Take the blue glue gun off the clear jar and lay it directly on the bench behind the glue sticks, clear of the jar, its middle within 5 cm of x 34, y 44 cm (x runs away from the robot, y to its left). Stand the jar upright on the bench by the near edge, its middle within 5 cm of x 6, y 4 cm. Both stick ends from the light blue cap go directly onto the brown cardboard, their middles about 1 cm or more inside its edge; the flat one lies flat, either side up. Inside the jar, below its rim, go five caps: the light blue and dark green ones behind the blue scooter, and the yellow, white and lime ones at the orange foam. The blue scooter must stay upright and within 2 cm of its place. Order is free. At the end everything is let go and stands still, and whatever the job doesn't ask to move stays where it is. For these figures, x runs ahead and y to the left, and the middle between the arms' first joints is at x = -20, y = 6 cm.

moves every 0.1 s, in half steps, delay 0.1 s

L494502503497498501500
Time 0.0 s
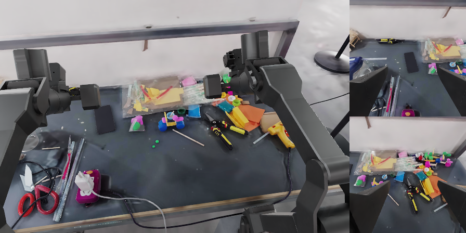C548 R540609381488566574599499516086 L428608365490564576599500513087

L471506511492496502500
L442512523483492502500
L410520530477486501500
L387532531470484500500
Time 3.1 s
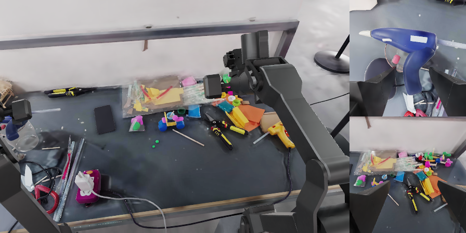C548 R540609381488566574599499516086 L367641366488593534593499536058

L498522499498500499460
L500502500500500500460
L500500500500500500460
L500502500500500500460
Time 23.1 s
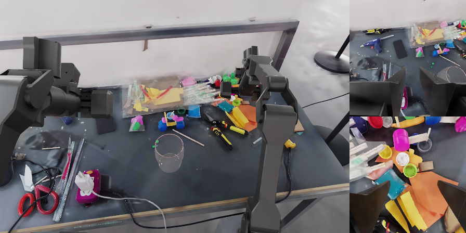C548 R568664421503594534599501490086 L443603351501575566600500499022

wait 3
R503506506500502500460
R507514513500504500460
R509518516500504500460
R508516518500502500466
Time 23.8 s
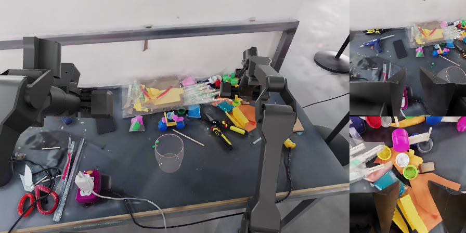C548 R568666422503594533599501489039 L443603351501575566600500499022

R507516516500500500487
R507516516500500500494
R507516516500500500506
R506516517
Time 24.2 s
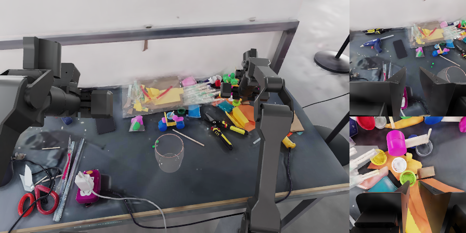C548 R570670425503594533599501488016 L443603351501575566600500499022

R504510509
R503504504
R502512501
R501524503
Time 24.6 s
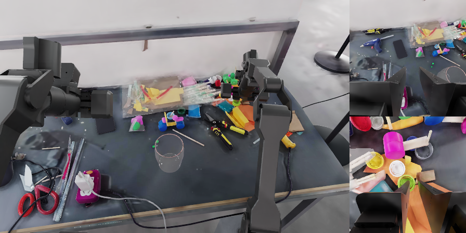C548 R571672427504594534599501488016 L443603351501575566600500499022

R501522503
R500510500500500500484
R500500500500500500484
R500500500500500500495
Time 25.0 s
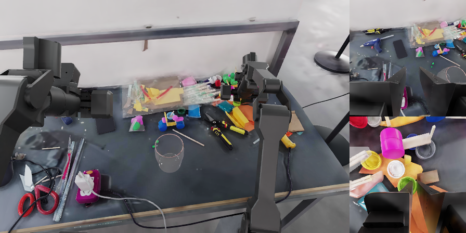C548 R571674427504594534599501488005 L443603351501575566600500499022

R500500500500500500495
R501502498500500500495
R499472493
R500444488
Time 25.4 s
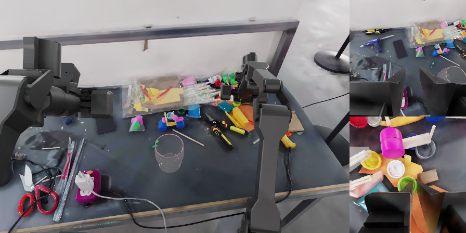C548 R571674427504594534599501488005 L443603351501575566600500499022

R470428467500494500495
R443424446502488501495
R425430433500484500495
R427428434500484500495
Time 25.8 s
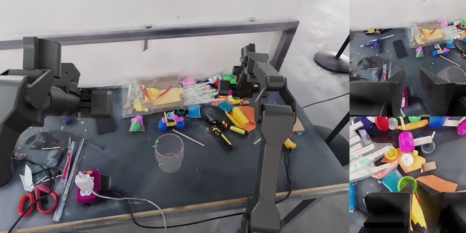C548 R563660419502594534600501493005 L443603351501575566600500499022

R459458459500492500495
R487486486
hold
hold
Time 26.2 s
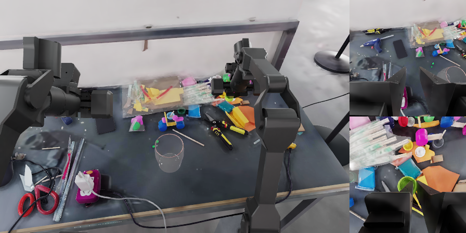C548 R556653413499594534600501499005 L443603351501575566600500499022

hold
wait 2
R484498496498496499495
R444494481494486499495
R393490457487474499495
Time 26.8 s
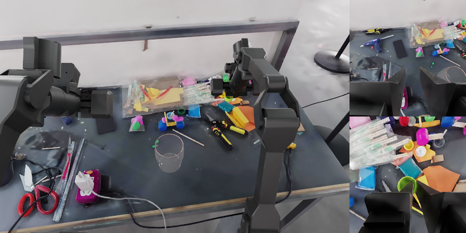C548 R554652412499594533600501500005 L443603351501575566600500499022

R350484429482462499495
R327480400479454497495
R324478371476448494495
R341476350474446490495
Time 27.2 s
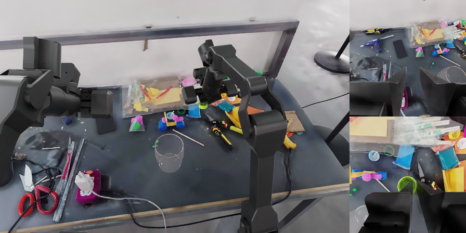C548 R524648396494598520596500528005 L443603351501575566600500499022

R364474340475446488496
R394472345479450488496
R425474363483458489496
R453480392487468491496
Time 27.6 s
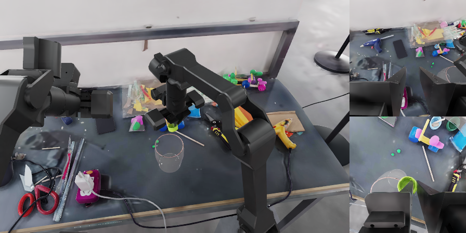C548 R498642365498600502580500560005 L443603351501575566600500499022

R475488434492480493496
R492496473496492498496
R498500495
hold
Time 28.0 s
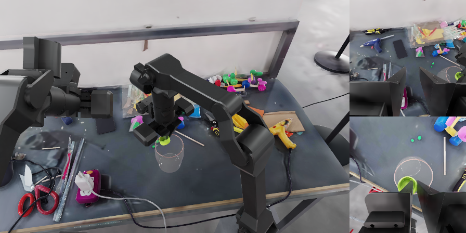C548 R494640354501600498572501569005 L443603351501575566600500499022

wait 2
R503512499
R503524499
R504532497
R504530497
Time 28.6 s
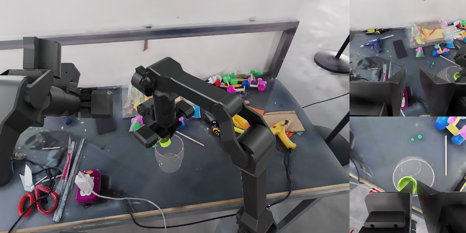C548 R494643354501600498572501569005 L443603351501575566600500499022

R504530497
R505530496
R504528497
R504530497
